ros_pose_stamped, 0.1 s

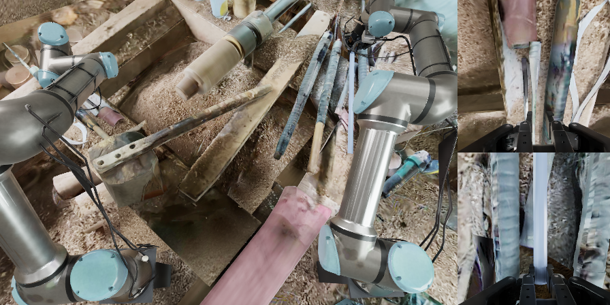R 873 -495 50, 5 0 -100, 21 98 1, 19. L 686 672 93, 10 34 -94, -76 63 15, 23. Camera -17 48 968, 42 1 -91, -2 -100 -2
right_pose: {position: {x: 0.8727, y: -0.4946, z: 0.0497}, orientation: {x: 0.107, y: 0.994, z: 0.003, w: 0.024}}
right_gripper: {position: 0.0195}
left_pose: {position: {x: 0.6861, y: 0.6719, z: 0.0934}, orientation: {x: -0.408, y: 0.895, z: 0.136, w: 0.118}}
left_gripper: {position: 0.0233}

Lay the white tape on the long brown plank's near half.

right_pose: {position: {x: 0.8737, y: -0.4947, z: 0.0675}, orientation: {x: 0.114, y: 0.993, z: 0.003, w: 0.027}}
right_gripper: {position: 0.0000}
left_pose: {position: {x: 0.6861, y: 0.6719, z: 0.0935}, orientation: {x: -0.408, y: 0.895, z: 0.136, w: 0.119}}
left_gripper: {position: 0.0231}
